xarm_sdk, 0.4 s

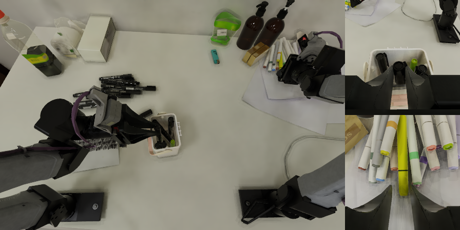R 466 -457 26, 84 -12 -53, -14 -99 0, 26. L 190 42 155, 5 -100 1, -100 -5 6, 17. Camera 53 0 564, 39 -1 -92, -2 -100 1
right.set_servo_cartesian([466.1, -456.9, 26.1, -179.7, -58.0, -8.5])
right.set_gripper_position(255)
left.set_servo_cartesian([189.5, 41.6, 155.0, 80.6, -86.5, 12.1])
left.set_gripper_position(163)

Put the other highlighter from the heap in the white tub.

right.set_gripper_position(0)
left.set_gripper_position(266)
